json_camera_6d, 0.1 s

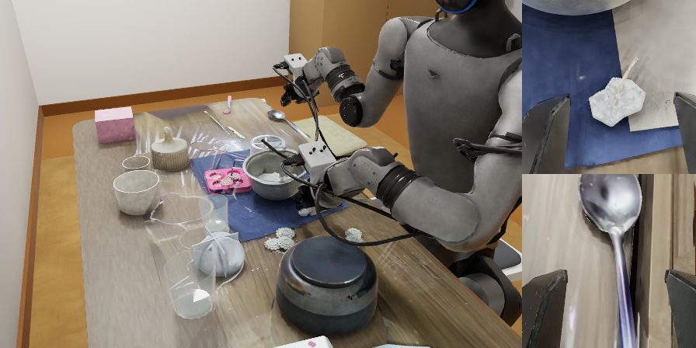R 77 -186 1196, -32 27 91, 90 -23 38, 40. L 89 50 857, -25 25 94, 93 -20 30, 43. Camera 505, 0 -87 -50
{"right": {"position": [0.077, -0.186, 1.196], "rotation": [-0.309, -0.937, 0.166, 0.897, -0.229, 0.379], "gripper": 0.040}, "left": {"position": [0.089, 0.050, 0.857], "rotation": [-0.266, -0.946, 0.187, 0.932, -0.203, 0.301], "gripper": 0.043}}

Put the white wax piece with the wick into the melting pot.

{"right": {"position": [0.077, -0.186, 1.196], "rotation": [-0.309, -0.937, 0.166, 0.897, -0.229, 0.379], "gripper": 0.040}, "left": {"position": [0.082, 0.055, 0.866], "rotation": [-0.257, -0.949, 0.184, 0.932, -0.193, 0.306], "gripper": 0.042}}
